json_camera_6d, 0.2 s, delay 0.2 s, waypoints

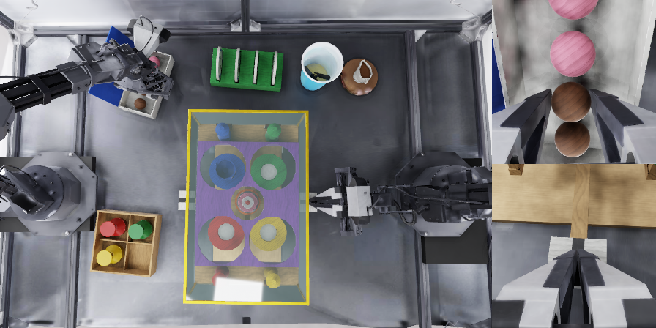R 157 89 796, -84 10 53, -6 -99 9, 0. L -259 -194 863, -15 5 99, 95 29 13, 28. Camera 865, -1 -9 -100
{"right": {"position": [0.157, 0.089, 0.796], "rotation": [-0.540, -0.044, -0.840, -0.063, -0.994, 0.093], "gripper": 0.000}, "left": {"position": [-0.259, -0.194, 0.863], "rotation": [0.279, -0.956, 0.090, 0.948, 0.289, 0.134], "gripper": 0.028}}

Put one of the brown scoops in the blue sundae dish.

{"right": {"position": [0.157, 0.089, 0.796], "rotation": [-0.536, -0.047, -0.843, -0.062, -0.994, 0.094], "gripper": 0.000}, "left": {"position": [-0.255, -0.194, 0.831], "rotation": [0.276, -0.957, 0.091, 0.949, 0.286, 0.133], "gripper": 0.020}}
